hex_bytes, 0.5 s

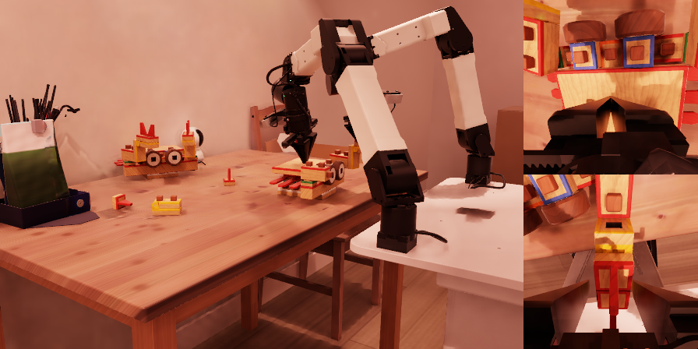R 278 204 1294, 14 98 -17, 74 1 67, 45. L 114 242 1316, 17 96 21, -54 27 -80, 0. Camera 334, 0 21 98, 100 0 0

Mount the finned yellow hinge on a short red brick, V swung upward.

80180B7FB8067FC80C7AE8037F57FB8028097FFFE7
